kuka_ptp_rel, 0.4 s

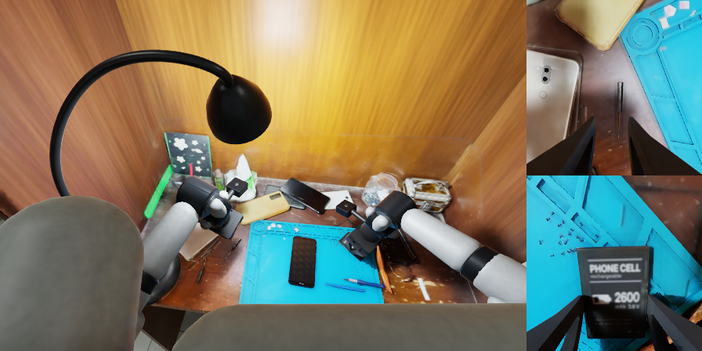R joints -7 40 -30 -101 8 64 -24, 445 -217 20, 14 11 -98, 63 -78 1, 51. L joints 4 32 -19 -124 12 79 -12, 454 148 100, 30 -18 -94, -51 -86 0, 26. Torso joints 707. Base. Camera 64 60 705, 70 0 -72, 0 -100 0

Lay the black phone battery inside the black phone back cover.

R: PTP_REL {A1 1.60, A2 2.46, A3 6.26, A4 -5.92, A5 5.27, A6 6.48, A7 1.08}
R: GRIP(46.4)
L: GRIP(26.4)
SET_base({forward 0.0, left 0.0, turn_left 0.11})
